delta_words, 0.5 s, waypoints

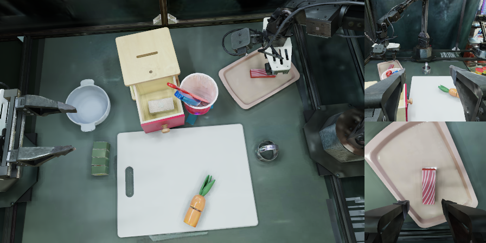R 246 643 365, 7 100 -1, -2 2 100, 44. L -194 421 116, 99 -3 10, 10 -7 -99, 63. Camera 715, 0 96 29, 100 0 0

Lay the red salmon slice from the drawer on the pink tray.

R right 7 up 55 near 8 tipleft 1 open 1 L right 0
